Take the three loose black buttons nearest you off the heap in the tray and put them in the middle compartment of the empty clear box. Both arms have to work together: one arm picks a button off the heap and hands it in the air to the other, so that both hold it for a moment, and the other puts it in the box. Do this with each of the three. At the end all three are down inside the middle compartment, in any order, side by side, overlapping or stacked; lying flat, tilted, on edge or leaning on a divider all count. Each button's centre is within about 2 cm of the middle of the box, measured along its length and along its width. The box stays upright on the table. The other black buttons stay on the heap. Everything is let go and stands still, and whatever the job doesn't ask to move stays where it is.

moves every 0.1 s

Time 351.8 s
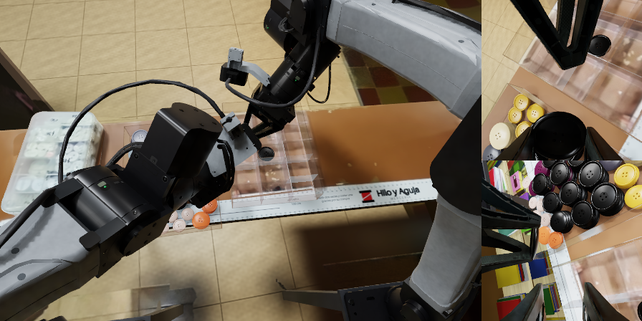C565 R504607307442570458517561578028 L495608300533569564562535430034

R482485488480516511500 L501496502512487495500
R489482492488510508500 L495498500507490497500
R494480495495506506500 L494499498504493498500
R497481498499503505500 L495499497502495499500
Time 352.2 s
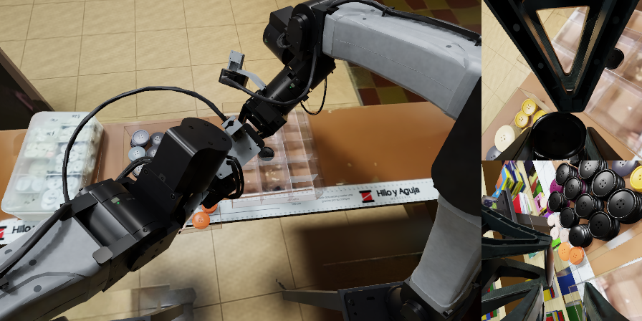C565 R500607305434560455522572565028 L496608301529564571568538438034

R498483498501501504500 L497498496502497499500
R499484499502501503500 L498498496502497499500
R499485499503500503500 L498498496502498499500
R500487499503500502500 L498499497
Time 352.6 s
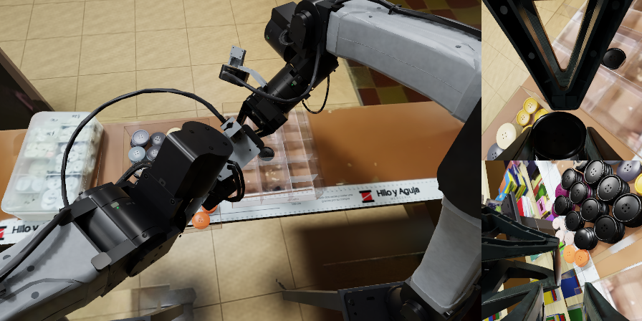C565 R500605305433559455521573565028 L495608301529563572569538439034

R500492500 L498500498
R500497500
hold
hold
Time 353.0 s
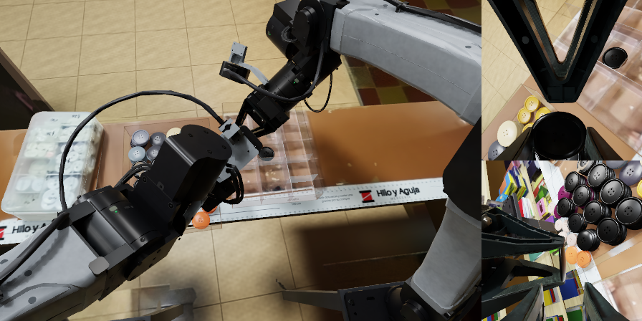C565 R500603304432559456520572566028 L495607300528562573570539440034

hold
R496502499
R493505498
R490509494
R488513491
R490513489
